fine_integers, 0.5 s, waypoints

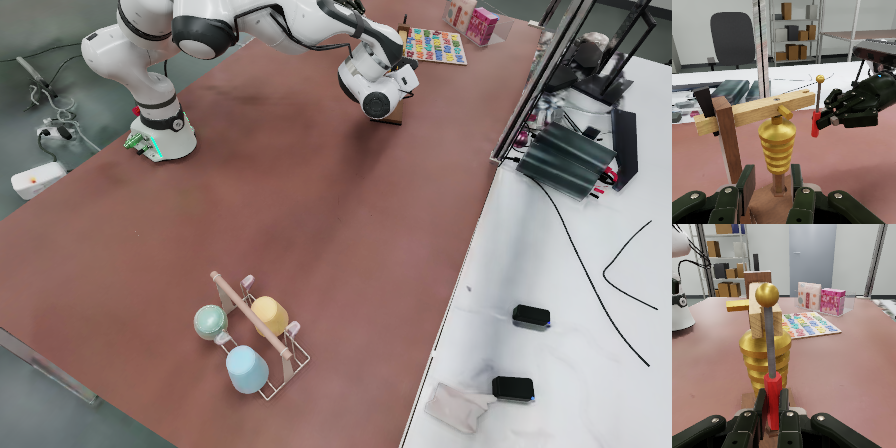R 574 -57 206, -14 95 -29, 99 14 0, 14. L 386 68 279, 92 -21 -34, -23 -97 0, 36. Camera 848 -1136 859, -22 56 -80, 89 45 7
57392,-5693,20596,-13051,-15015,-9602,1407,38647,6826,27897,24516,-2818,17219,3576

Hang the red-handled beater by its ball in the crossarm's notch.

56778,-4806,20300,-13088,-15085,-9525,11,38639,6817,27907,24514,-2824,17218,3546
